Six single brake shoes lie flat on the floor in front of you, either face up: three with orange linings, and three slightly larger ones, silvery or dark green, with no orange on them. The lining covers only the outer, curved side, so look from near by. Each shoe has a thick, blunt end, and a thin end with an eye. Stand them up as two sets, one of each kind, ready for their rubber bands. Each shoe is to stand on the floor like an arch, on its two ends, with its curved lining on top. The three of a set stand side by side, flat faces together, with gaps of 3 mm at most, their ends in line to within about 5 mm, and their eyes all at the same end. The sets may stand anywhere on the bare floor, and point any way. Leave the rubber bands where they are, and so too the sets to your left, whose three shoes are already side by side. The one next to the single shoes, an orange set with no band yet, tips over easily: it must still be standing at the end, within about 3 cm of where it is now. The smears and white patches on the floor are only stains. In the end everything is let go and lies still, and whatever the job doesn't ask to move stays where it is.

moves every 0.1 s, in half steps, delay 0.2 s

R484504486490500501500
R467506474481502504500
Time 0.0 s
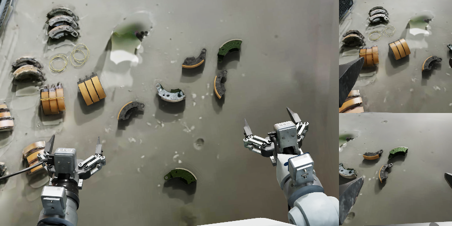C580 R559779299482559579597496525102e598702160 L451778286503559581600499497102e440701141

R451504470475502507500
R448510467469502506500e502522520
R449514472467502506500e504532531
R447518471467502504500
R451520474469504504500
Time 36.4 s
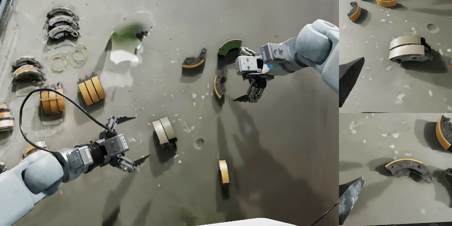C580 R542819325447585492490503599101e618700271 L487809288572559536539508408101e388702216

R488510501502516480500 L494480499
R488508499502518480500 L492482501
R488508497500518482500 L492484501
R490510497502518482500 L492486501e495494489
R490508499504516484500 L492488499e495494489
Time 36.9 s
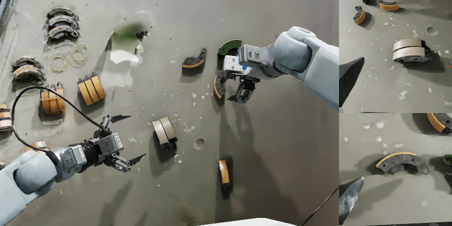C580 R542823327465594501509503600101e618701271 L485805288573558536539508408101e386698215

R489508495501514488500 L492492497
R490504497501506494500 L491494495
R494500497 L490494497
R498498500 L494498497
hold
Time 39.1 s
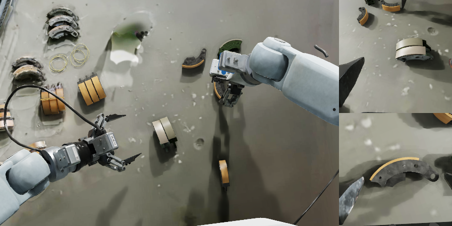C580 R539830327474596505518499598101e612705272 L482802288573559536539508408101e384696213

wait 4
R500500500500498500467
R500500500500498500467
R502500500500500500476
R502500500500500500486
R500500500500500500485
R500500500500500500485
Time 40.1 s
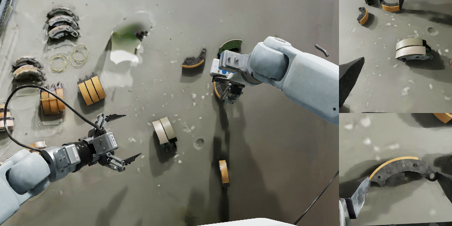C580 R539830327474596505517499598084e612705273 L482802288572559536539508408101e384696213

R500482498
R500466498
R491458489500488500490
R482460480500478498490
R480468469502468498490
R480474465502464498490
R481482459500462496490
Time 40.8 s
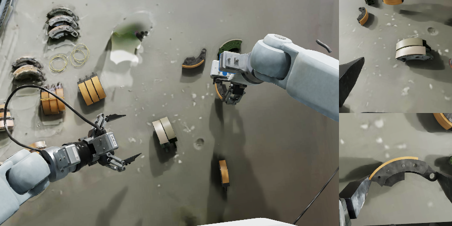C580 R539823323476597502504499600084e615701274 L482802288573559536539508408101e384696213

R479486459500460496490
R477490459500460498490
R477492459498462500490
R479496457498462500490
R481500459500460498490
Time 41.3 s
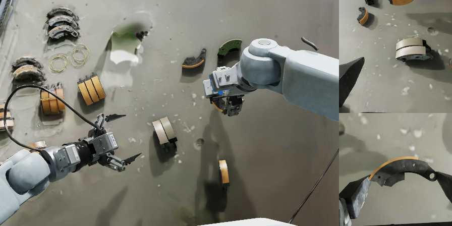C580 R535820313479598494470499595084e614696279 L482802288573559536539508408101e384696213

R479504457498460500490
R479508457498462502490
R484512464498462500490
R486516464498462500490
R487516474498462502490
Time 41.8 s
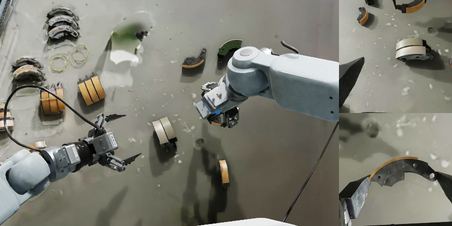C580 R531822303483598486438500578084e609695283 L482802288573559536539508408101e384696213

R494516479498462502490
R497516490498464502490
R499514492498464502490
R500514496498468502490
R500514496498474502490
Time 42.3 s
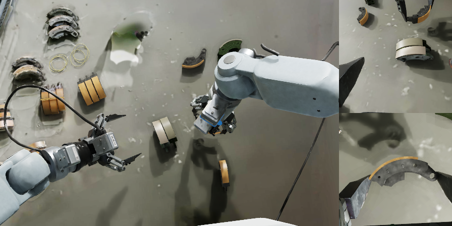C580 R528826297486597479415500552084e603696287 L482802288573559536539508408101e384696213

R500514500500486500490
R500512500
R498512500e497514492
R498512496e497514492
R497508496
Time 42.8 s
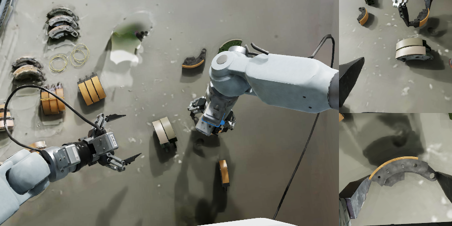C580 R528829297489597477409499542084e599697289 L482802288573559536539508408101e384696213

R496502498
hold
hold
R498500500500500500519
R498500500500500500519
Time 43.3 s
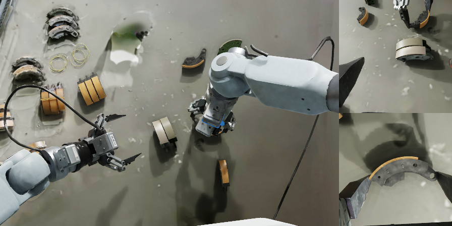C580 R528830297489597476409500542084e599698288 L482802288573559536539508408101e384696213

R498500500500500500515
R498500498500500500505
hold
hold
hold
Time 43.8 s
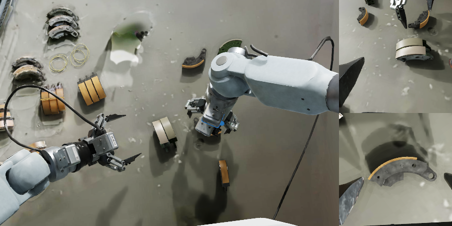C580 R528830297489597476409500542101e599698288 L482802288573559536539508408101e385697214

R502484504 L520500504507504507500
R505468509 L539500509514508514500
R514462532 L565496510520514517500
R521466547 L571496513526516519500
R524462551 L573496513526516521500
R526458550 L571500511523518523500
R523452547 L573500513523518523500
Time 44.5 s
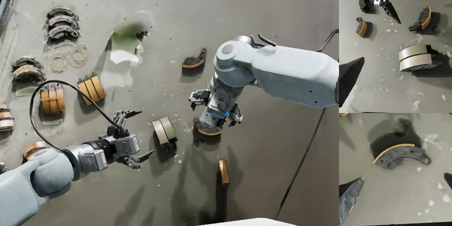C580 R533821305489596476409500542101e603692290 L496804290564565540522534409101e390703218

R519450543 L569504514525518523500
R517450540 L569508512523520523500
R518450538 L567514512521520525500e547542530
R514458534e516484498 L541508507540544533500e523516539
R511466529e513490495 L512502501555566543500
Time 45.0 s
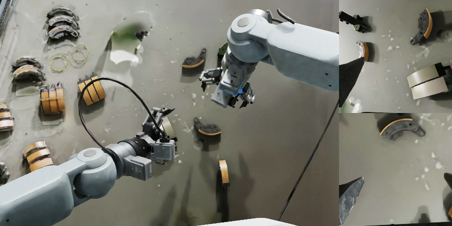C580 R538810314489596476409500542101e606687291 L511807294557570544498554416101e396709226

R510476521 L492506501558574549500
R510482517 L498500502561576548500
R508486517 L524512505542552539500
R508488517 L548526506523526529500
R510490517 L564528508521522525500e562538540
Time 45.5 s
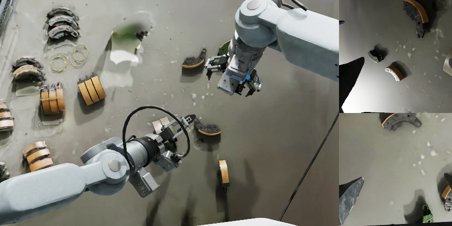C580 R539805318489596476409500542101e609684291 L512809295554571545434569470101e400709238

R510492515 L549538510519520526500e562534536
R507494511 L525528507510510515500
R507496511 L518522504510512515500
R507494513 L513530510517518526500
R508496513 L523526507519522528500
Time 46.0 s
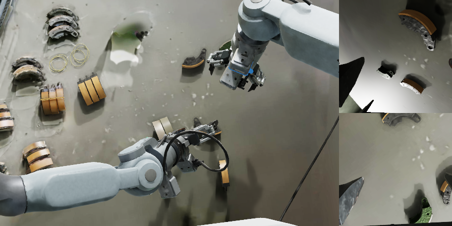C580 R541803321489596476409500542101e609683291 L523815297547574547419557491101e412714248

R507496513 L516522504517522528500
R505498509 L507520505517522528500
R503498506 L507518505517522528500
R502498504 L506516503515522530500
L504514502513524530500
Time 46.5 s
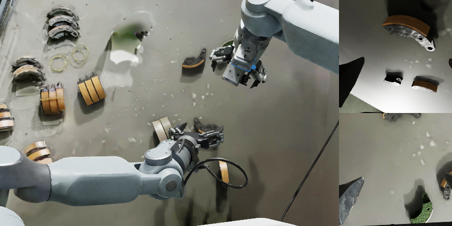C580 R542803323489596476409500542101e609683291 L527820298537578551407534516101e423716257

L505512505513524528500
L503512506513524530500
L503512504511520526500
L503508506510516521500e524508503
L500508504505510513500e509510493
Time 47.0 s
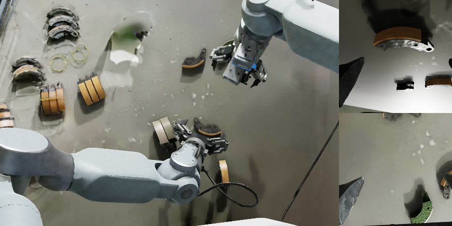C580 R542803323489597476409500542101e609683291 L528823299526581553408504539101e432715263

L504504500
hold
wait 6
L506506503
L512512503
L508510503
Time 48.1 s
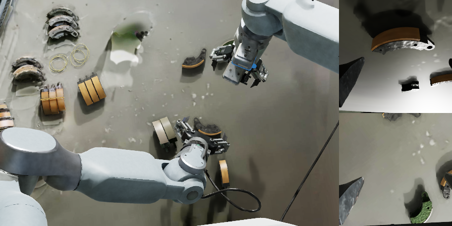C580 R542803323489597476409500542101e609683291 L529825299525581553409501541101e435717262

L500510502e500512484
L498514502e496514479
L494518497
L494518499
L498516502
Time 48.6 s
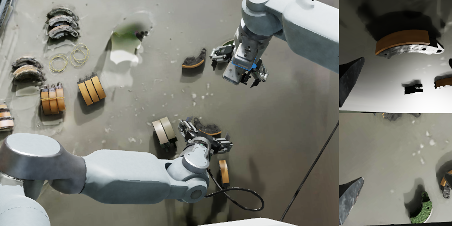C580 R542803323489597476409500542101e609683291 L530827299525581553409501542101e436719260

L500512502
L498506500e497508488
Le495508487
L496502498
hold
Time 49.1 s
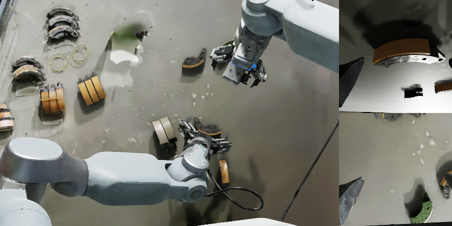C580 R542803323489597476409500542101e609683291 L530830299525581553409501542101e437720259

hold
hold
hold
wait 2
L500500500500500498466
L500500500500500498466
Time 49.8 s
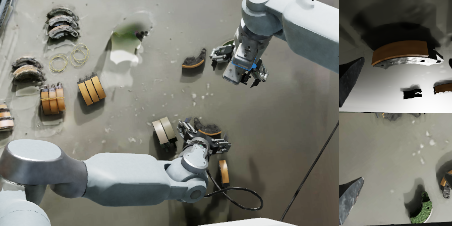C580 R542803323489597476409500542101e609683291 L529830299525581553409501541101e436721258

L500500500500498500476
L500500500500498500485
L502500500500500500485
L502500500500500500485
L502478500
